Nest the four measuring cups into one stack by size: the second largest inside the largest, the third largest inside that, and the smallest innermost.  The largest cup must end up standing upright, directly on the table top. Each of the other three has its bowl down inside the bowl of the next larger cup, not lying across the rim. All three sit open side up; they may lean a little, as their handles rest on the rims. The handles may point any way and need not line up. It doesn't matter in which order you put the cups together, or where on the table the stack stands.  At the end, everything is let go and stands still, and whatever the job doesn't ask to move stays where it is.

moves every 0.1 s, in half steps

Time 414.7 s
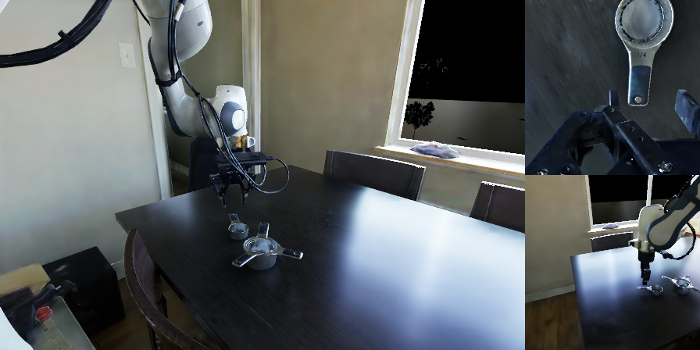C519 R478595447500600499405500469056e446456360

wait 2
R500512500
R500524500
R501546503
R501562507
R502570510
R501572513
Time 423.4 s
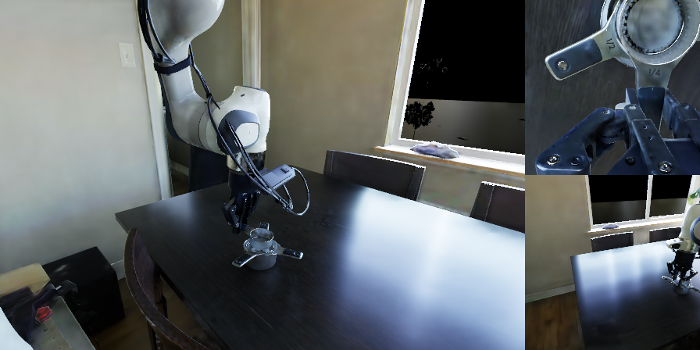C519 R485595409491599506449500414026e453444337

R502564512
R504556510
R510540513500504500531
R512528514500504500531
R512520514500504500531
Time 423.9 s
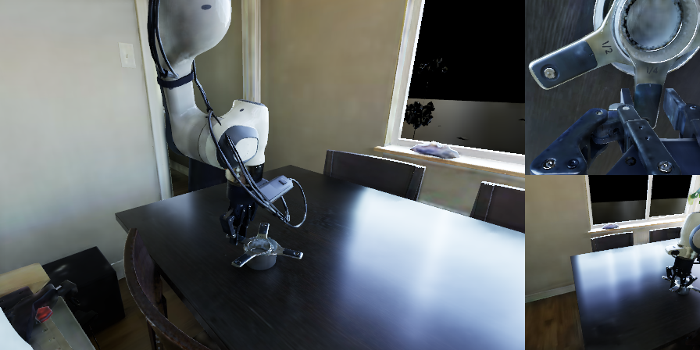C519 R484601408490599506449500414040e456448340

R512516514499502497521
R512516514499502497511
R511516511
R511516511
R511516509
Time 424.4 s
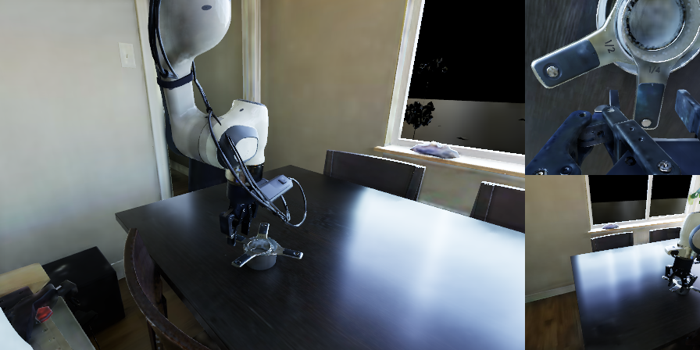C519 R484601409490599506449500414056e456448340

R511516509
R511516509
R511516511
R509516510
R505512509
R504494506
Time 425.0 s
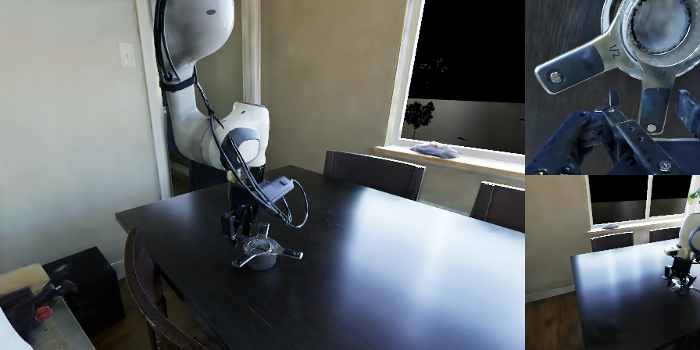C519 R485603409491599506448500414056e457449340

R502476505
R503436503
R499398502
R498366495
R495348487
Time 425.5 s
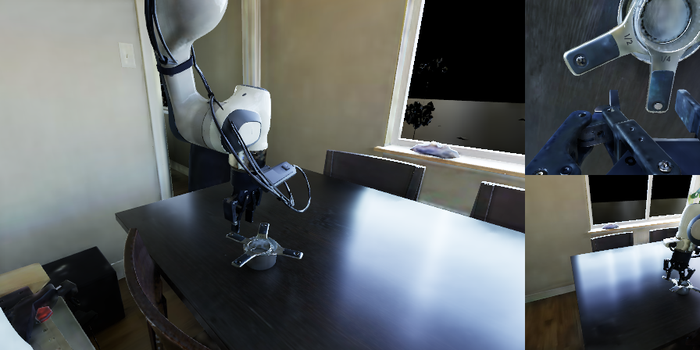C519 R487591413492599507447502415056e453444337

R491370479
R487398475
R483442473
R480472475
R481490477498498506500
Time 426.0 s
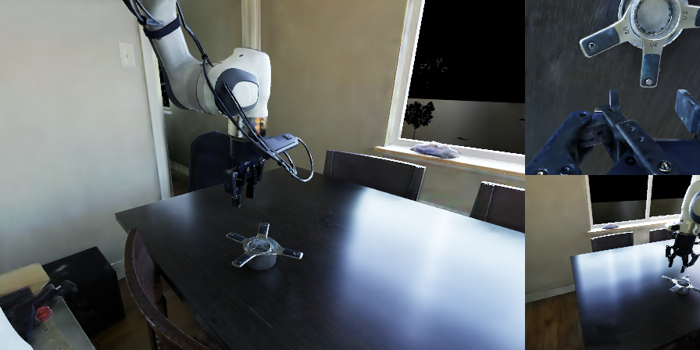C519 R487576412493600506447502415056e443436332

R484496481500498506500
R485494483500498506500
R486494486
R486492486
R486492488
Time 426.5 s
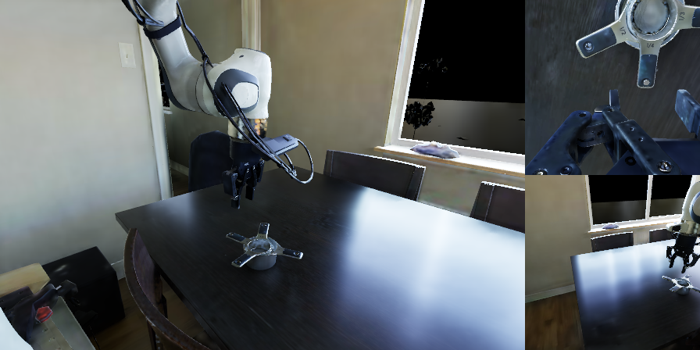C519 R487577412493600506447502415056e443436332

R486492488
R486492488
R486492488
R488492488
R490492487
R494494489
R495494491
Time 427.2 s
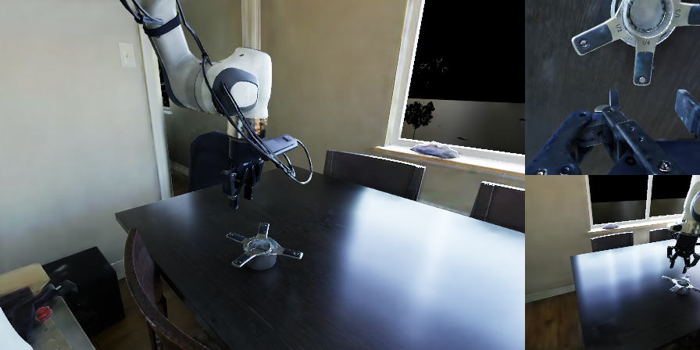C519 R486576411491599506448501415056e442436331

R494496493
R495496496
R495496496
R497496497
R498496495
R498496495
R498496495
R495496496
R495496496
R497496497
R497496497
R497496497
R497496497
R497496497
R499498497
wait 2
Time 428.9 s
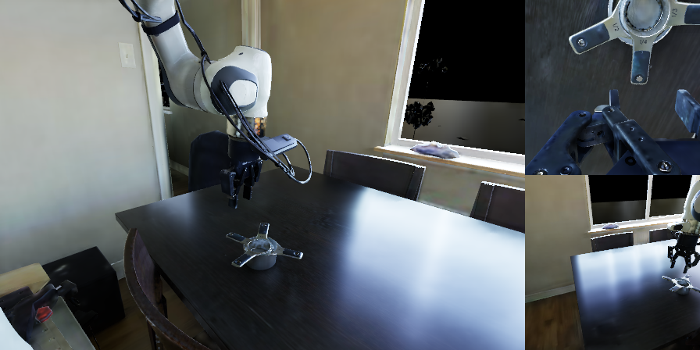C519 R486576410491599506448500415056e441436331

hold
hold
hold
hold
hold
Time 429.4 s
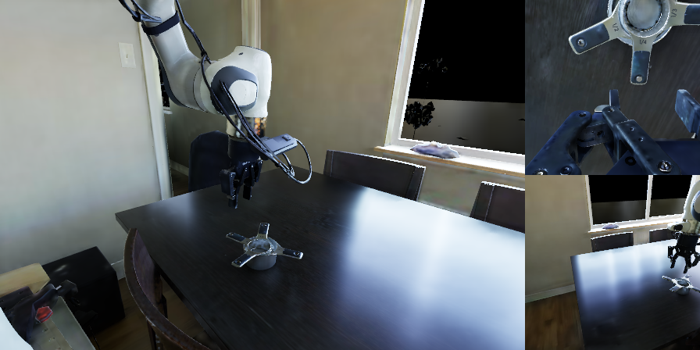C519 R486576410491599506448500415056e441436331

done
